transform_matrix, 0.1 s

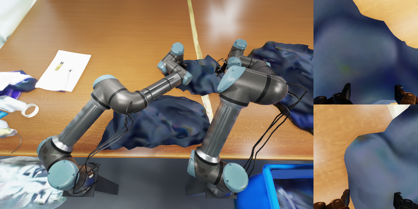R 714 -523 54, 0 0 -100, 38 93 0, 74. L 794 -189 72, 39 -13 -91, 34 94 0, 75. Camera -100 -21 1004, 51 -1 -86, 1 -100 1
right matrix: -0.927 0.376 0.005 0.714 0.376 0.927 -0.003 -0.523 -0.005 -0.001 -1.000 0.054; gripper: 0.074
left matrix: -0.858 0.336 0.388 0.794 0.308 0.942 -0.135 -0.189 -0.411 0.004 -0.912 0.072; gripper: 0.075

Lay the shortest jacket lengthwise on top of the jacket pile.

right matrix: -0.927 0.376 -0.003 0.713 0.376 0.927 0.004 -0.523 0.004 0.003 -1.000 0.049; gripper: 0.035
left matrix: -0.858 0.336 0.388 0.794 0.308 0.942 -0.135 -0.189 -0.411 0.004 -0.912 0.069; gripper: 0.035
